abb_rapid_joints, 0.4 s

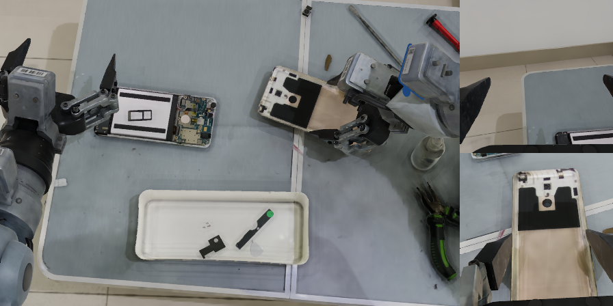R joints -31 47 -12 94 8 -35 -52, 514 -98 35, 28 56 -78, 94 -32 11, 71. L joints 78 -78 -31 -115 -10 24 5, 541 207 124, 95 -15 -27, -15 -99 0, 101. Camera 147 19 872, 34 0 -94, 3 -100 1
T_ROB_R: MoveAbsJ [-31.3,46.8,-11.8,93.7,8.3,-34.5,-51.6], vmax, fine, tool0;
T_ROB_R: g_MoveTo 70.5;
T_ROB_L: MoveAbsJ [77.7,-78.4,-31.4,-115.0,-9.8,24.4,4.8], vmax, fine, tool0;
T_ROB_L: g_MoveTo 101.4;

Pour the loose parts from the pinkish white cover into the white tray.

T_ROB_R: MoveAbsJ [-30.1,48.8,-11.6,88.2,10.4,-36.0,-53.8], vmax, fine, tool0;
T_ROB_R: g_MoveTo 52.4;
